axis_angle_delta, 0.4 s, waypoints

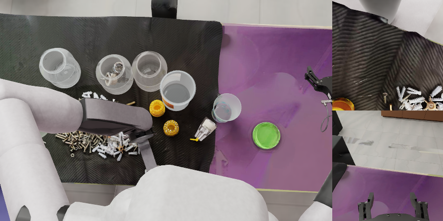R 474 -316 217, 80 23 -56, 27 -96 0, 70. L 223 153 14, 0 0 -100, -50 86 0, 10. Camera 108 55 1270, 17 3 -99, 18 -98 0

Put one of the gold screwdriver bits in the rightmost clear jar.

left position: -0.1 -0.1 -0.6; rotation: -0.35 0.93 -0.09 0.3
